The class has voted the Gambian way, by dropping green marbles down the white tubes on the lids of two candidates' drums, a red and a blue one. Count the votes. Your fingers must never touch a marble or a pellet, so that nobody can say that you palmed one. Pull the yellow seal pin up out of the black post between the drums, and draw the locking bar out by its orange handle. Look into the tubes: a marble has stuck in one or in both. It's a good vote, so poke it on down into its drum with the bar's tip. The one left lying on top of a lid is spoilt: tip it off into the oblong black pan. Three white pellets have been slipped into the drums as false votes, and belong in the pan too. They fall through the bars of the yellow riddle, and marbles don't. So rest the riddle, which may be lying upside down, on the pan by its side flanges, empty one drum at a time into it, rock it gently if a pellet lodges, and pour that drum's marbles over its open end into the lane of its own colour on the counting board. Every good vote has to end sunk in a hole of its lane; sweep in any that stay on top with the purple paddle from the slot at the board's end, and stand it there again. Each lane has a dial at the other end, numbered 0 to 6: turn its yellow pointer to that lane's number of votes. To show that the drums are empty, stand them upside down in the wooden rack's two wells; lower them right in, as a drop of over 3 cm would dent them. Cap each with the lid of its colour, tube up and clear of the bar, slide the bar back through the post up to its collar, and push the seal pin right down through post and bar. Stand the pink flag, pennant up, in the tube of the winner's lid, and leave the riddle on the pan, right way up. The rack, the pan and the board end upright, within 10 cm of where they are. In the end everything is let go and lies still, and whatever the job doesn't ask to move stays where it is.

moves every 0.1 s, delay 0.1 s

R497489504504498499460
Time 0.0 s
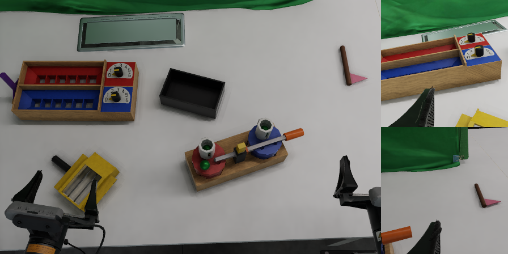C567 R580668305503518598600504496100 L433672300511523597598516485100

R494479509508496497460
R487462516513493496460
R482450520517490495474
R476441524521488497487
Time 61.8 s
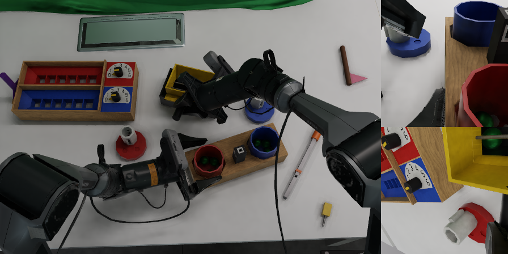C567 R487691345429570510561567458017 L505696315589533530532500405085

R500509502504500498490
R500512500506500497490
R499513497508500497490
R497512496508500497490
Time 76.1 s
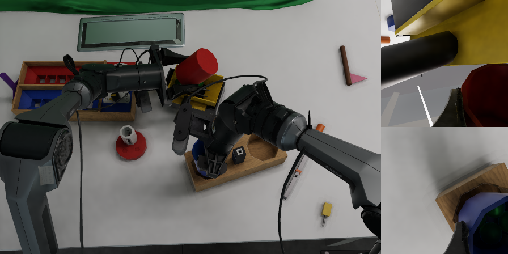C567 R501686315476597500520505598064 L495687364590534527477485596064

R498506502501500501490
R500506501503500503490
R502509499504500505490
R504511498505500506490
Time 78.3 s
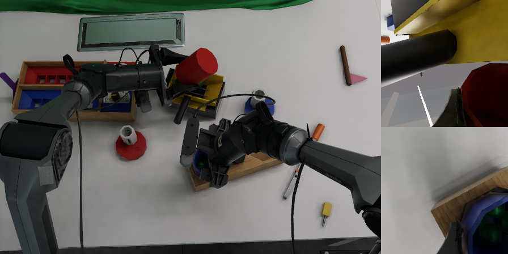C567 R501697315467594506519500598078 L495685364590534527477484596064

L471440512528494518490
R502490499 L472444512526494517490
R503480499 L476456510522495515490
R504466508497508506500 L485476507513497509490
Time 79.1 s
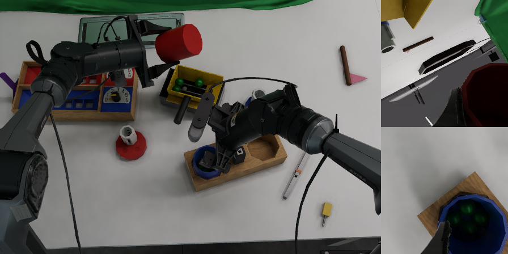C567 R504684322456589509538510592087 L485665368580541544479451585064

R496460536489532526500 L498495503503499502490
R496459538490533526500 L498495502503499502490
R496458540490533526500 L499497502
R497458541491533527500 L500498501
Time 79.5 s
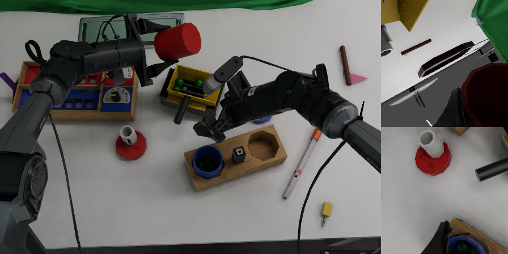C567 R503673333438577518563535569087 L484664369579541545479448583064

R497457541491533527500
R498457541491533527500
R498457541491533527500
R496460542491532526500
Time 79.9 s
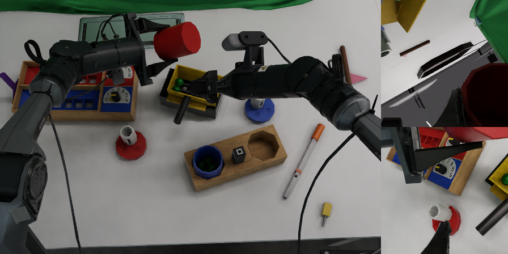C567 R503662346429561535570561537087 L484664369579541546479448583064

R494462543492531525500
R489476538494523519500
R484492532495515513500
R486501519497506506500
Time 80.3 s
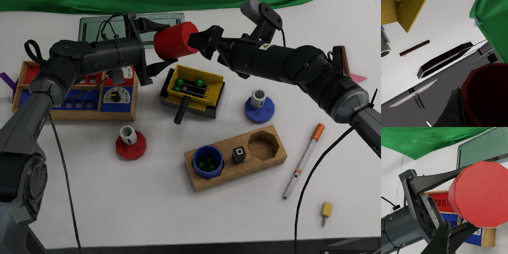C567 R501651359431547554561579508087 L484664369579541546479448583064

R490502509499502503500
R494500503
R494499502
R495500502
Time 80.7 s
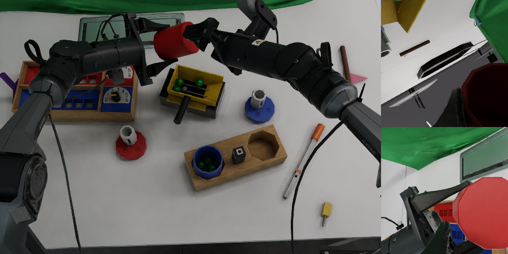C567 R499652362431546556558582504087 L484664369579541546479448583064

R495500501
R496500501
R497499501
hold
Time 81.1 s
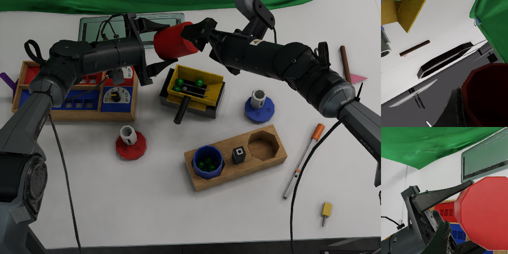C567 R498652362431546556558582504087 L484664369579541546479448583064

hold
hold
hold
R495503504
R490506508
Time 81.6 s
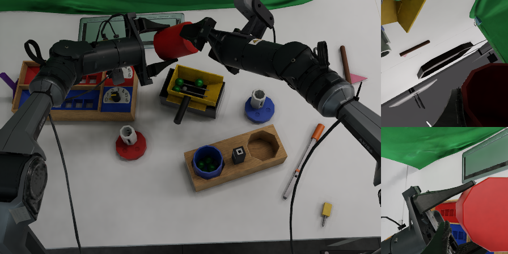C567 R498652362431545556558582505087 L484664369579541546479448583064

R487508511
R486509512
R487509512
R489508511
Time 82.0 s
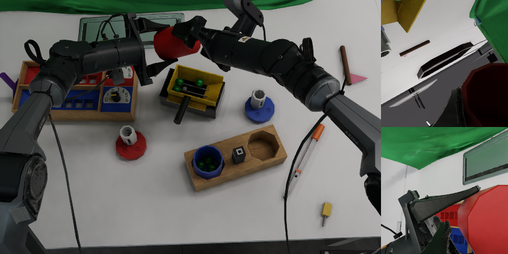C567 R493655366431546556558581505087 L484664369579541546479448583064

R493505507
R497502503
hold
hold
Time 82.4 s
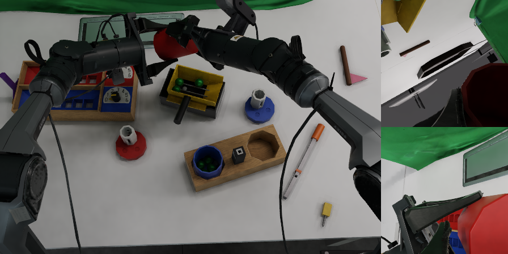C567 R491657368431546556558581505087 L484664369579541546479448583064

hold
R500499501500500501465
R500499501500500501465
R501500500500500500479
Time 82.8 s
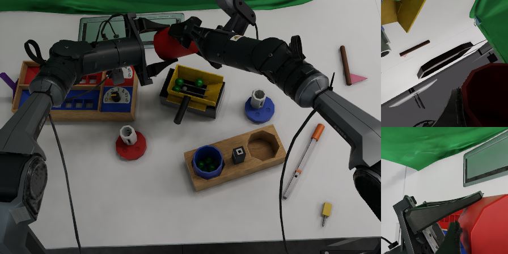C567 R491657368431546556558582505068 L484664369579541546479448583064

R501500500500500500488
R500500500500500500488
R500500500500500500488
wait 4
L500500500499500500522
L500500500499500500522
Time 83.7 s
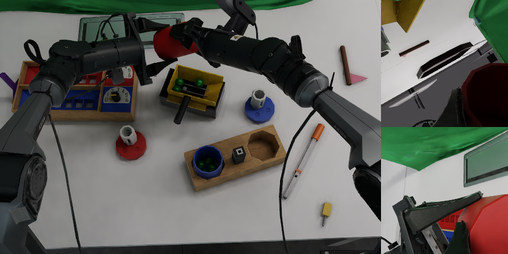C567 R491657368431545556558582505064 L484664369579541546479448582067

L500501500499500499514
hold
L492498495
L485494491
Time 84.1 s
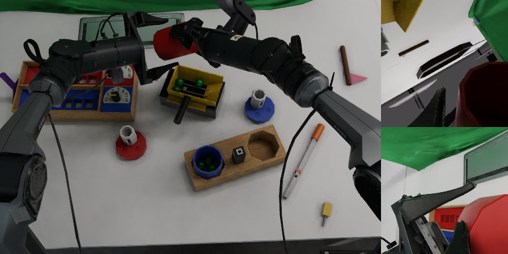C567 R491657368431545556558582505064 L484663369579541546479447582084

R510502497500496495490 L475491483502504504500
R521505493501492491490 L467491477505508509500
R540511485501484482490 L478502478510516517500
R556513478502478475490 L492514482514522523500
